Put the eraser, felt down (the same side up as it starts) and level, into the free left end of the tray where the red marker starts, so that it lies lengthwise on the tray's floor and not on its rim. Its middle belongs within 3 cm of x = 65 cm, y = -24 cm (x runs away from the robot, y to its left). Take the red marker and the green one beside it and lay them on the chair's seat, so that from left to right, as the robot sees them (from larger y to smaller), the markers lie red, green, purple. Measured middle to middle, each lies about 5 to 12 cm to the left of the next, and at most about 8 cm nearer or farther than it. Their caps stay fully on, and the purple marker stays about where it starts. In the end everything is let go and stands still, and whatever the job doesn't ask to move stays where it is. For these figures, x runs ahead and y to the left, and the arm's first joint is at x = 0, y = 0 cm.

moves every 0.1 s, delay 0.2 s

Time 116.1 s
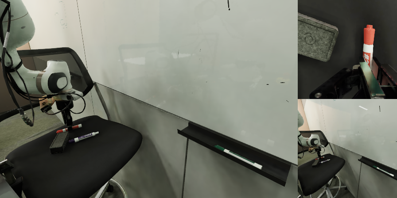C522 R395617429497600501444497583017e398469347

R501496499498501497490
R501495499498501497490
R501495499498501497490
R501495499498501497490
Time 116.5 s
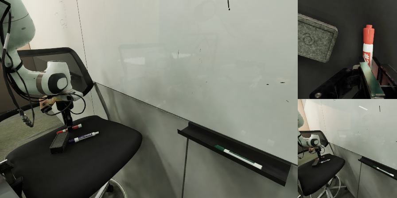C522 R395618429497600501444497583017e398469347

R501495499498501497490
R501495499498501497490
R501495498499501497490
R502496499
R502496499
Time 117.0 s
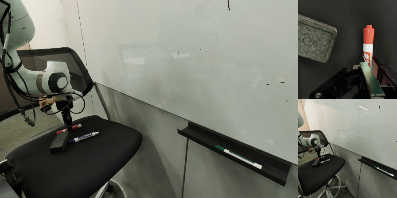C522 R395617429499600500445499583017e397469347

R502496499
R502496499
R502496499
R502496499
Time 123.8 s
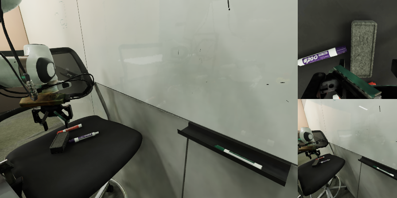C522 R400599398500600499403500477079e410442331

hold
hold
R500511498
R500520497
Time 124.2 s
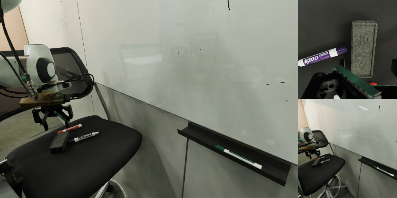C522 R400599398500600499403500477079e410442331

R500522497
R499526498
R498527500
R498526501
R498523503500501500500
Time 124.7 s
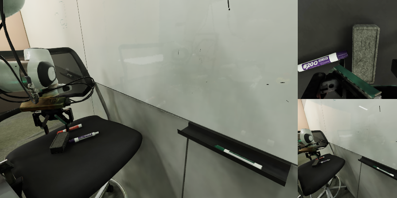C522 R401603396500600499403500477079e409444333

R498521505
R498519507
R498519508
R499519508
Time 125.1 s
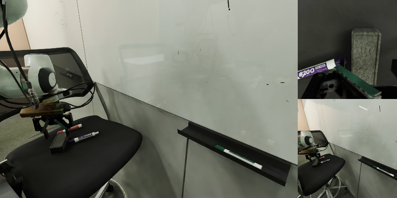C522 R400607394500600499402500478079e409447335

R499519508
R499516508
R499513508
R499511508
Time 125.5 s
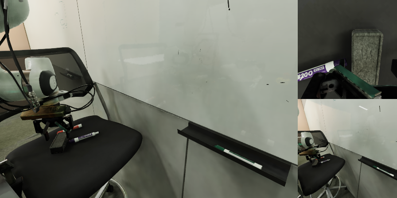C522 R400610395500600499402500478079e409449336

R499510508
R499509506
R499507504
R499504502
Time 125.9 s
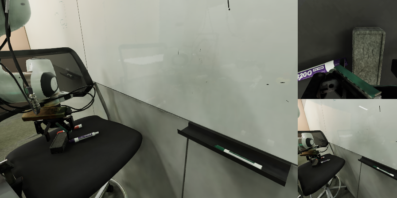C522 R400612396500600500402500478079e409450337

hold
hold
R501498499
R501498498
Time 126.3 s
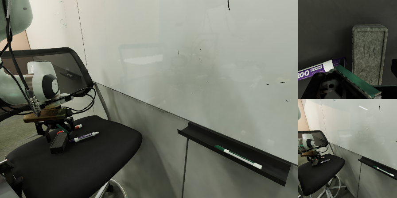C522 R400613397500600500402500478079e408452338

R500498498
R500498498
R500498498
R500498498
R500498498
R500498498
R500498498
R500498498
R500498498
R500498498
R500498498
R500498499
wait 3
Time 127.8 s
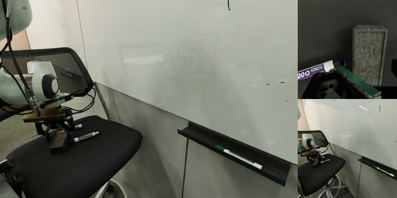C522 R400613397500600500402500478079e408452338

hold
hold
R500500500500500500460
R500500500500500500460
R500500500500500500460
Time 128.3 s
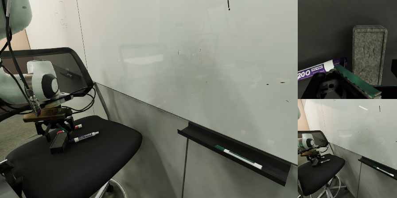C522 R400613397500600500402500478077e408451338

R500500500500500500460
R500500500500500500460
R500500500500500500460
R500501500500500500460
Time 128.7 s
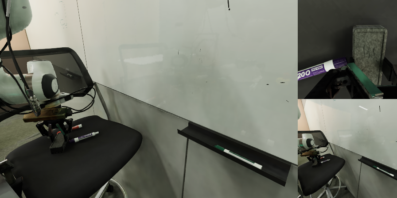C522 R400613397500600500402500478047e408451338

R500501500500500500460
R500501500500500500460
hold
hold
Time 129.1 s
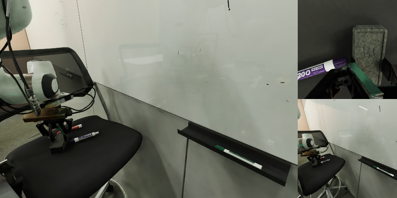C522 R400612397500600500402500478047e408450337

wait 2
R500489500
R500477500
R503464499500502500490
R506453497500503501490
R515450493500508501490
R523452490500513502490
R532460487501518503490
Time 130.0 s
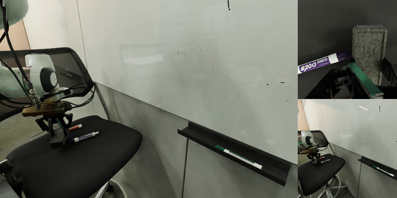C522 R402603398501600502402501480047e409445333

R537468485501521504490
R539475485502523504490
R540479486502524504490
R539480489503524504490
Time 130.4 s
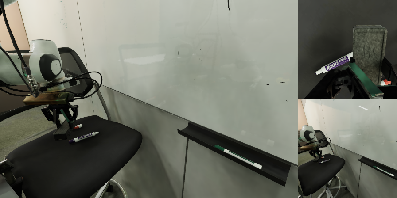C522 R413594395500600504400500499047e413437326

R538480491504524504490
R538480493505524504490
R538480493506525504490
R538480494506525503490
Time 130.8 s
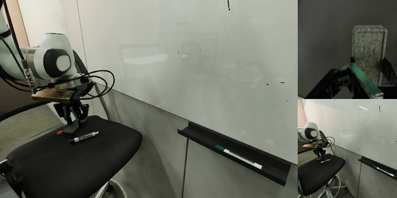C522 R429588391499600506404498526047e418433320

R538480494506525503490
R539480494506524503490
R540480494506524503490
R541480494506524503490
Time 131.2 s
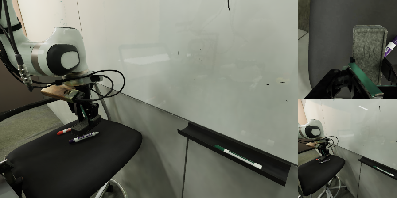C522 R440584389499599510412495547047e421431315

R541480494506525503490
R540480495506525503490
R540481495506525503490
R541481495506524503490
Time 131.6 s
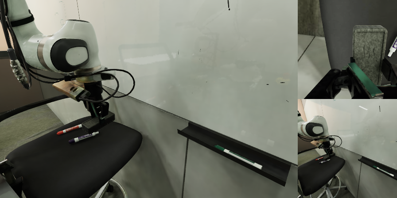C522 R453580386501599514426491567047e423428311

R542481495505524503490
R543481496505524503490
R543481497505525503490
R545481498505525503490
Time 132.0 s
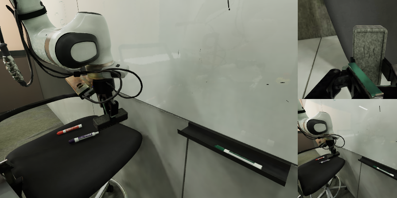C522 R466575383503598518445487582047e425427307

R546482498505525503490
R546483497505524503490
R546484496504524503490
R546485495504524504490
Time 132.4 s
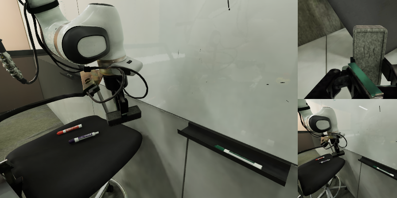C522 R481570380507597522470481593047e427426304

R547487495504525504490
R547489494504525505490
R547491494504525505490
R547494494505524505490
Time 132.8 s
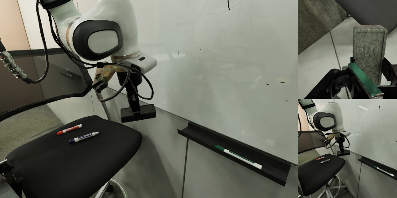C522 R493566378512597523491478597047e428426302

R548497494505524505490
R549501493504524505490
R550503493504524505490
R550505494504524504490
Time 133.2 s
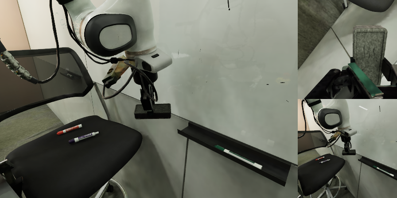C522 R506563373515596525516473595047e431427302

R550506494504524504490
R550507494504524505490
R551507494505524505490
R552508494505524505490
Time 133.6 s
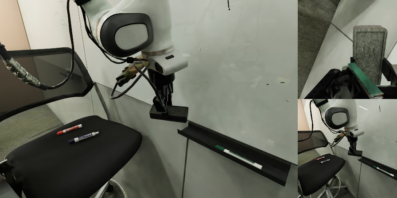C522 R519563369520595524539470587047e434429303

R552508493505524504490
R538509497503517504490
R533515500503514504490
R528520502503512504490
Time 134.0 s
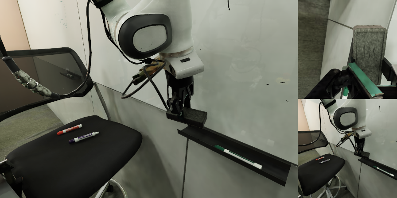C522 R533563364524595522559468574047e438432305

R524519503503510503490
R520523503502507503490
R516523504502505502490
R513523505502503502490
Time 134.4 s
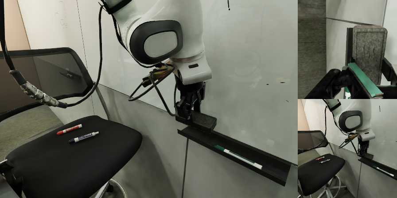C522 R538566363524595521566468567047e442436307

R512520506502502501490
R511518507
R510516508
R509516508
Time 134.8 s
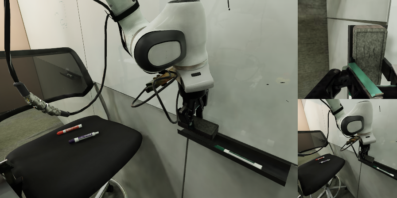C522 R539571362523595520568469566047e444439309

R509516508
R509516508
R509513507
R509511507
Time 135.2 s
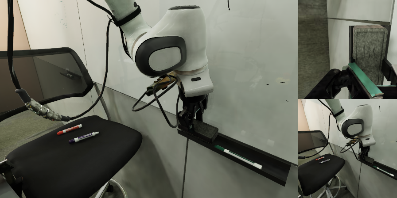C522 R539574363523595520569469566047e445440310

R508509507
R508507506
R507507506
R507506506
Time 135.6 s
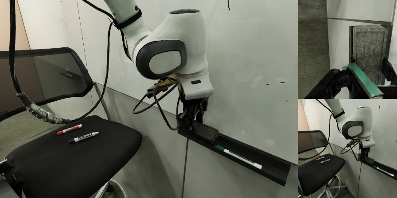C522 R540575363523595520569469565047e446441310

R507506505
R506505503
R504503502
hold
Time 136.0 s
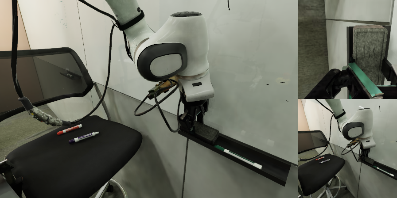C522 R542576364524595522569468565047e447443310

hold
R498500500
R498500500
R498500500
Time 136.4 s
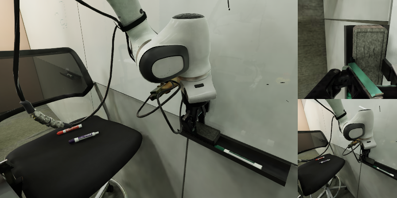C522 R542577365524594523568467565047e448443310

R498500500
R498500500
R498500499
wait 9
R499499499499501500519
R499499499500501500519
R499499499500501500519
R500499499500501500512
R501497500
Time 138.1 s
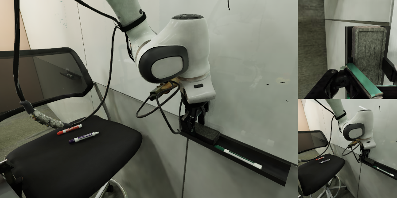C522 R541577364523595522569468565061e448443310

R501497501
R501497501
R502497500
R501497500
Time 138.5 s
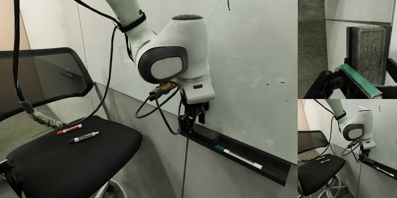C522 R541577365523595522569468565066e448443310

R501498500
hold
hold
R497491498
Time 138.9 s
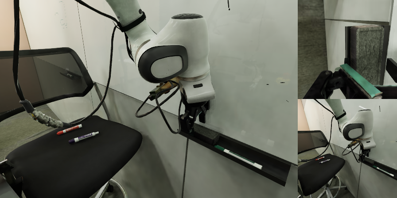C522 R542576365524595522569467565066e448443310

R495481495
R498475487499500501460
R499472478498499503460
R505481469497499505460
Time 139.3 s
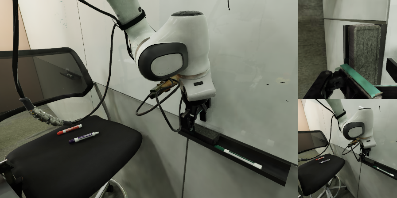C522 R543572364525594522569466564058e446441309

R510491464496498506460
R515500461495498506463
R519505461494497506472
R522507463495496506481
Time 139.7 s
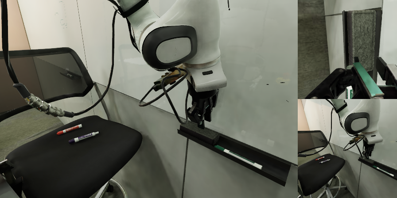C522 R546568355523595520571469563026e445438306

R524507468495496506490
R521508477496495505500
R520513482496495504500
R517517487497495504500
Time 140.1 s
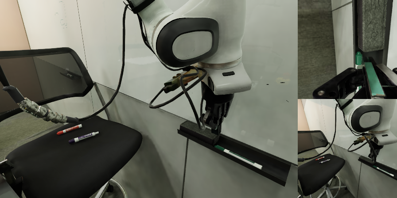C522 R551567344519597517573474563006e448438304

R516520489497496503500
R515519490497496503500
R513516492497496503500
R511515496498495503500
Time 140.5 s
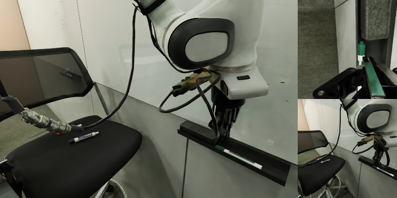C522 R554571341518597515573477564006e451441303

R509515498498495503500
R508516499498496502500
R507517499499496502500
R507518500499496502500
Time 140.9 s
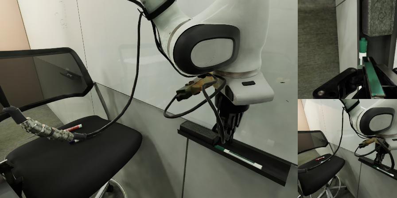C522 R555572340517597514573477564006e452443304

R507515500499496502500
R507512500499496502500
R507509501500496502500
R506508500500496502500
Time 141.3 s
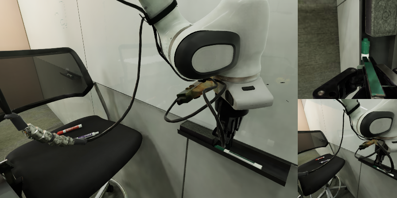C522 R555575340517598514573478565006e453444304

R506507500500496502500
R505508500500496502500
R504507501500497502500
R503506501
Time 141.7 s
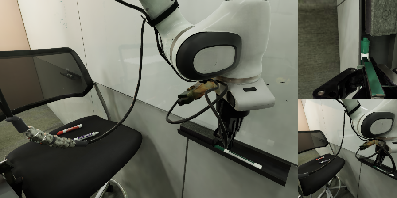C522 R556576340516598514572479566006e454445304

R502503501
hold
hold
R498498500
